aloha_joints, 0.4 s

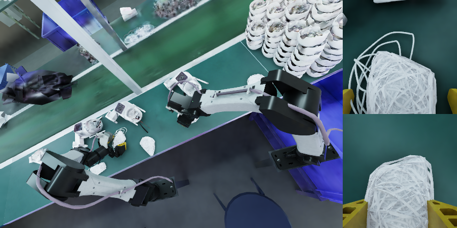R joints 54 119 83 -30 3 6, 290 71 51, 28 30 -91, 74 -68 0, 51. L joints 51 117 60 -35 49 92, 297 483 13, 57 -49 -66, -65 -76 0, 93. Camera 6 6 719, 43 18 -89, -22 -93 -29
[0.896, 2.041, 1.055, -0.619, 0.855, 1.612, 0.99, 0.939, 2.074, 1.449, -0.527, 0.060, 0.096, 0.54]

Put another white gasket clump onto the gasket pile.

[0.896, 2.042, 1.055, -0.625, 0.842, 1.605, 1.00, 0.851, 1.778, 1.174, -0.448, 0.070, 0.092, 0.11]
